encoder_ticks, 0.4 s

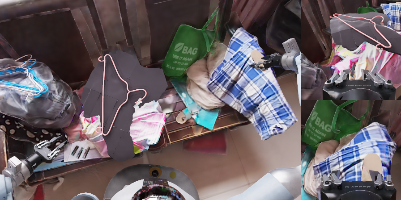R joints 51 45 -116 46 85 -23 -50, 684 -455 303, 40 28 -87, 58 -81 0, 72. L joints 131 -59 -102 -125 -43 20 59, 242 400 328, 68 -42 -59, -53 -85 0, 30. Camera 132 20 1319, 30 2 -95, 7 -100 0
2633,2555,730,2572,3014,1791,1480,72,3540,1371,886,629,1563,2278,2724,30

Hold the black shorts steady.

2671,2536,714,2660,2966,1837,1476,73,3536,1436,858,601,1512,2349,2673,30
